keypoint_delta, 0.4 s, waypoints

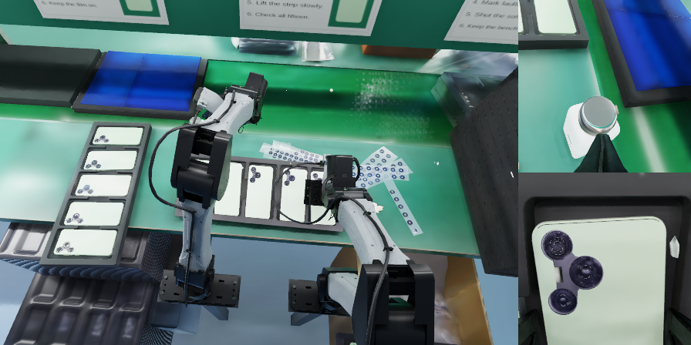R 196 768 391, 1 85 52, 100 3 -6, 79. L -150 683 597, -75 53 39, 28 -28 92, 0. Camera 832, 1 86 51, 100 -1 0

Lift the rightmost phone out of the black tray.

R498501500506503497497501499
